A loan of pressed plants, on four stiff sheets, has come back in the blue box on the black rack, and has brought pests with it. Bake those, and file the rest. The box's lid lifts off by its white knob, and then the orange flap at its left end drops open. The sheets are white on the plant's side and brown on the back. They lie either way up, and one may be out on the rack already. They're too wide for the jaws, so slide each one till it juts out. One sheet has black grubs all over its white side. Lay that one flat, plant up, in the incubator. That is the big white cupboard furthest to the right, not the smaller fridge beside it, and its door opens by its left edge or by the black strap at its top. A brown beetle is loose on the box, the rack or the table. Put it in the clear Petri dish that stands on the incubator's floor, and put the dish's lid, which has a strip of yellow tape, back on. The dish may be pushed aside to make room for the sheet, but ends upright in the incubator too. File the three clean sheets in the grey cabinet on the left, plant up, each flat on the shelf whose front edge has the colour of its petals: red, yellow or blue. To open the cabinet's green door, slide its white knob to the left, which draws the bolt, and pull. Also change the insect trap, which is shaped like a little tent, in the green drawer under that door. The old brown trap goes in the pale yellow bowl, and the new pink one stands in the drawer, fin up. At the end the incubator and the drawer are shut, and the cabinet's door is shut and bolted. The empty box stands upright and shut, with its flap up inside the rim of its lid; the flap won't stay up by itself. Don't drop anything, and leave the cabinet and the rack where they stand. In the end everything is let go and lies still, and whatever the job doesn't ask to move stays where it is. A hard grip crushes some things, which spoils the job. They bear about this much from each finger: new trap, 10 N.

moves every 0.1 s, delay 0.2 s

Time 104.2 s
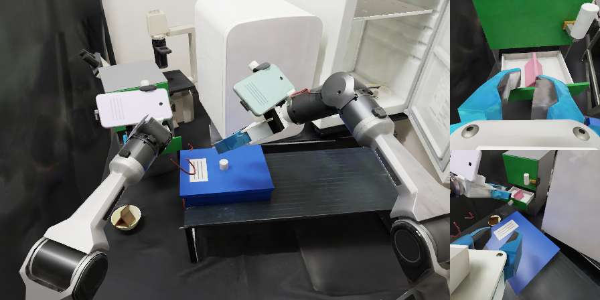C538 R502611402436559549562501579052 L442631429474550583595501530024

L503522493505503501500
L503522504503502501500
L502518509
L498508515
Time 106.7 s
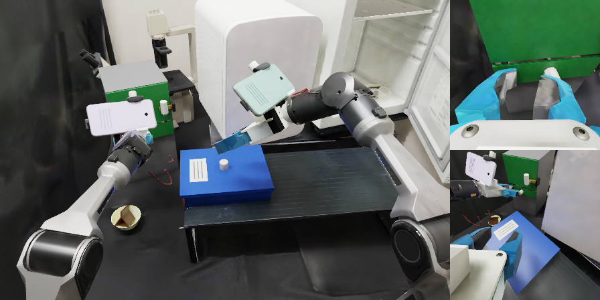C538 R502611402436559549562501579052 L431639445476543587596501527041

L547454485503504500500
L547450487503504500500
L544450489502504501500
L543453490501504501500
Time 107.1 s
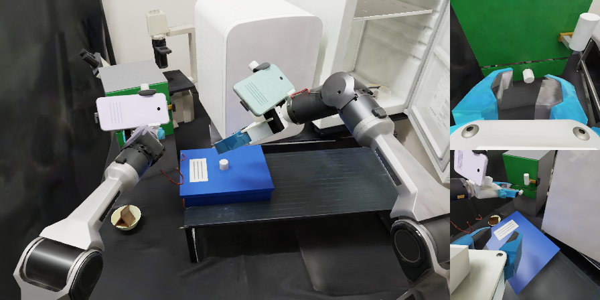C538 R502611402436559549562501579052 L446626441480539590598499522042

L530474502499503501500
L518493513
L506509522
L498516527497500501500
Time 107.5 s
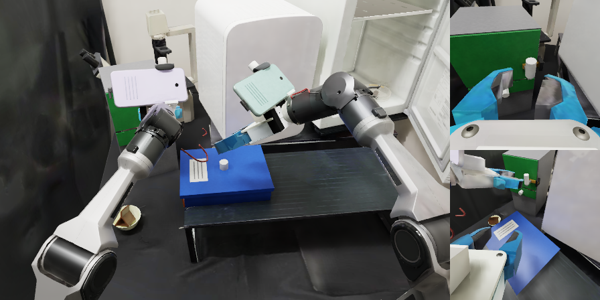C538 R502611402436559549562501579052 L458610442485535592599498517042

L493514525
L493508523
L497502514
L500500505
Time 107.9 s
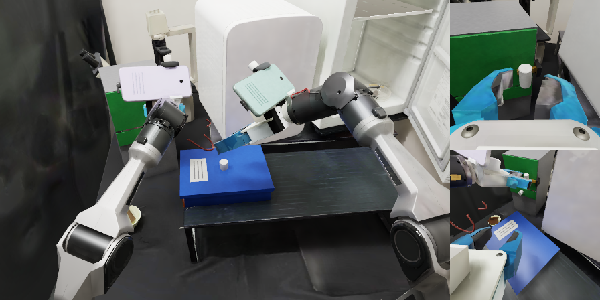C538 R502611402436559549562501579052 L457615452484538591599500517042

L500502499
L500502497
L500504497
L500504497
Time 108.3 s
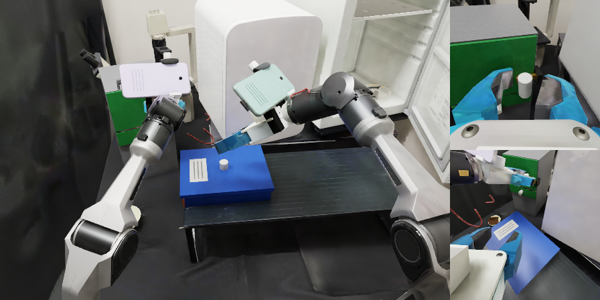C538 R502611402436559549562501579052 L457614454485537592599499516042

L500503498
L500502498
hold
hold
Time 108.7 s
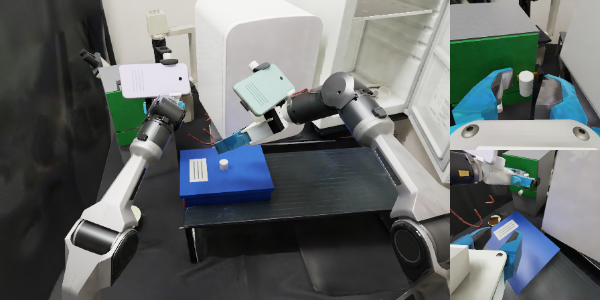C538 R502611402436559549562501579052 L456615453485538591599500517042

hold
L500500500500500500495
L500500500500500500495
L500500500500500500492
L500500500500500500492
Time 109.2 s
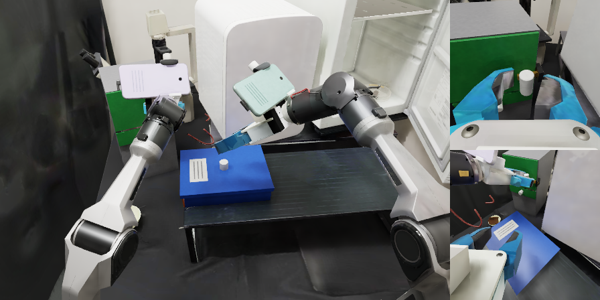C538 R502611402436559549562501579052 L456615453484538591599500517037

L500500500500500500492
L500500500500500500492
L500500500500500500492
L500500500500500500492
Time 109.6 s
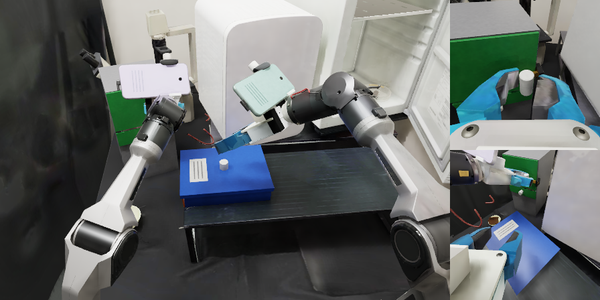C538 R502611402436559549562501579052 L456615453484538591599500517025

L500500500500500500492
L500500500500500500492
L500500500500500500493
L500500500500500500495
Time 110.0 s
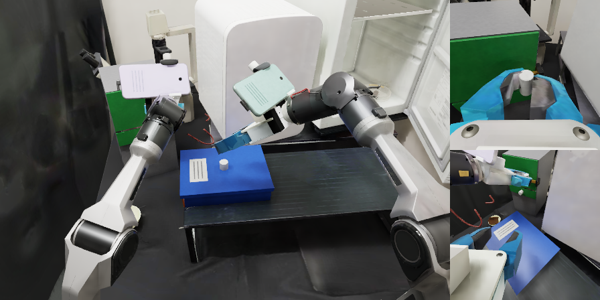C538 R502611402436559549562501579052 L457615453485538591599499517014

L500499500500500500495
L500500500500500500495
L500500500500500500506
hold
hold
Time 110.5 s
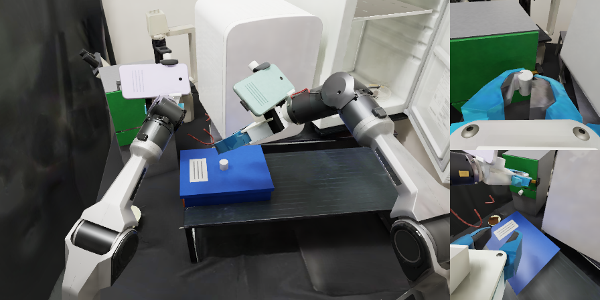C538 R502611402436559549562501579052 L457615453485538591599499517014

hold
L496500499
L492500498
L490500497
L487500496
L484500495
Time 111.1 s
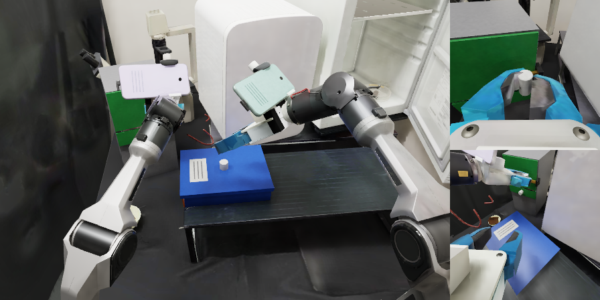C538 R502611402436559549562501579052 L456615453486538591599499516014

L483500495
L487500497
L491500498
L491500499
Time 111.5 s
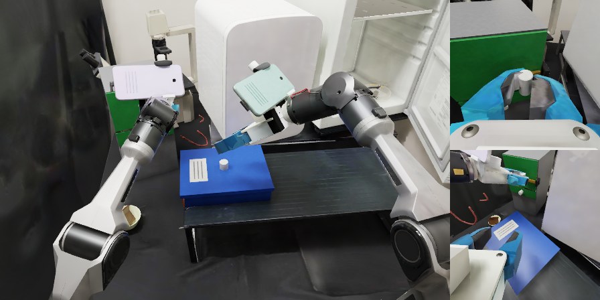C538 R502611402436559549562501579052 L454615452486538591599499515014

L491500499
L491500500
L491500500
L491500500
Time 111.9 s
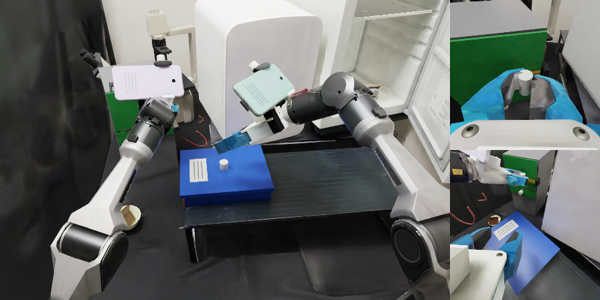C538 R502611402436559549562501579052 L454615451487538591599499515014

L492500500
L492500500
L492500500
L493500500
L493500499
L493500499
L494500499
L494500499
L496500495
L498500491
L501501483499500501500
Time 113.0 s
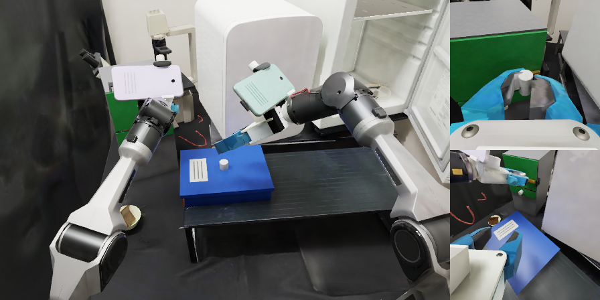C538 R502611402436559549562501579052 L454615451487538592599499514014

L503501477498501501500
L502501467498502501500
L502502459497504501500
L496502453497505501500
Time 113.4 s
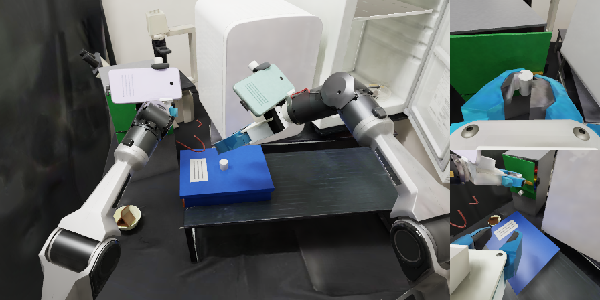C538 R502611402436559549562501579052 L454615445488539591599498514014

L490501452497506502500
L484501455498507502500
L480500459498508502500
L476500465498509502500
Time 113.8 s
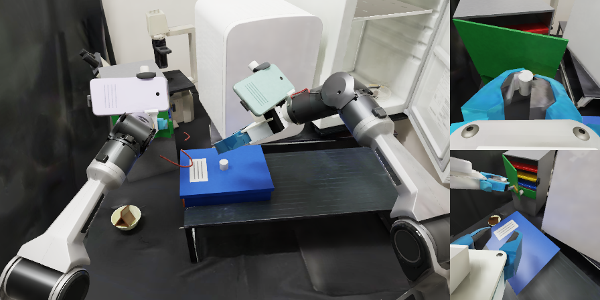C538 R502611402436559549562501579052 L447615428491543590599498511014

L474499471498509502500
L475499479499510502500
L480499486499511502500
L488499493500512502500
